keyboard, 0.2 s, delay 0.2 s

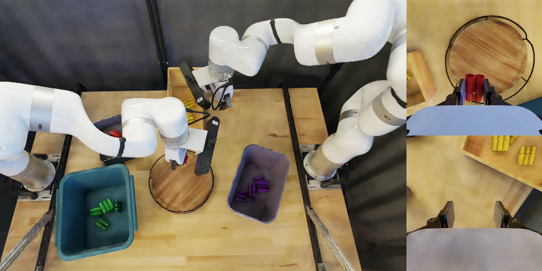R 48 798 520, 0 100 0, -39 0 92, 58. L -85 816 308, 0 100 -1, -22 -1 -98, 28. Camera 991, -1 90 43, 100 1 0

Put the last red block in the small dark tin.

R> w19 L> a23 f5 w8 q1 x28
